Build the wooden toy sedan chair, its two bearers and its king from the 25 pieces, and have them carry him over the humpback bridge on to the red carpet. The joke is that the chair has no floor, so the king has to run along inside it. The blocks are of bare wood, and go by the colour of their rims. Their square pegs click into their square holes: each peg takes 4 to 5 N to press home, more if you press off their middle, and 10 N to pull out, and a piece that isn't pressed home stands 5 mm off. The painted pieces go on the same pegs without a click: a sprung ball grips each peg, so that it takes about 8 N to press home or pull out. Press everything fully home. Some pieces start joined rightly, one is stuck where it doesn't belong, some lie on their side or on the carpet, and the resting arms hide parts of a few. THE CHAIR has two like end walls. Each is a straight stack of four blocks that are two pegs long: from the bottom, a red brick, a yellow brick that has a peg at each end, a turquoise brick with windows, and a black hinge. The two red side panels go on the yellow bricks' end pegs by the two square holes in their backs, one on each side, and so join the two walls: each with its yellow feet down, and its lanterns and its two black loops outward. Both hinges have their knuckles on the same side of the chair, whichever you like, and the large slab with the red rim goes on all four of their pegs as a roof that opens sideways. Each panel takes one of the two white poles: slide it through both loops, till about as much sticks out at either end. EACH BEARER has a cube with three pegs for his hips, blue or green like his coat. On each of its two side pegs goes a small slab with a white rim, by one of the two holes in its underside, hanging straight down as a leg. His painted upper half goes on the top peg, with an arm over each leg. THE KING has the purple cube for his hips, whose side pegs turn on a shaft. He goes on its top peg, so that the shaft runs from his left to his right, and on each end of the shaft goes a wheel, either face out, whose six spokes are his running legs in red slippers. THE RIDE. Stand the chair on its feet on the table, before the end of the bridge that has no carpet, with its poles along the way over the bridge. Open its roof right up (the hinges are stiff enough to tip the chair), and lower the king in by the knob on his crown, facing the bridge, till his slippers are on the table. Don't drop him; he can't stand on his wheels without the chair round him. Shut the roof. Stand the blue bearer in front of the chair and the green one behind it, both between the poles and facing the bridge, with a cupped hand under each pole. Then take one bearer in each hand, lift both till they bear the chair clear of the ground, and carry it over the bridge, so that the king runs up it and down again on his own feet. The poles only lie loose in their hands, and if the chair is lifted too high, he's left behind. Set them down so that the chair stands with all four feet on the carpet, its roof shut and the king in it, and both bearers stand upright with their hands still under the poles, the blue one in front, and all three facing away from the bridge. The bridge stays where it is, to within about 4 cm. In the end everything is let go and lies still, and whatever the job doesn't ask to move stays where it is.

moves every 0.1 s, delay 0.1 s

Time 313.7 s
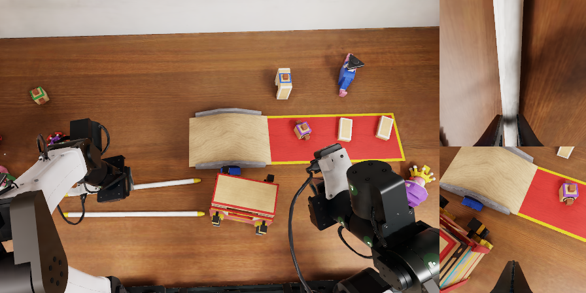C568 R544649294471575560591502542000 L441696299525597504488499599011

L500501497499501501490
L500501497499501501490
L500501497499501501490
L500501497
L501501497
L501501497
L501501498
L501501498
L500501498
L500501498
L500501498
L500501498
L500501498
L500501498
L500501498
L500501498
R489495500493500502500 L501486500501501500490
R479490500486500504500 L502470502501502500490
R460482501476502506500 L509451517510510499490
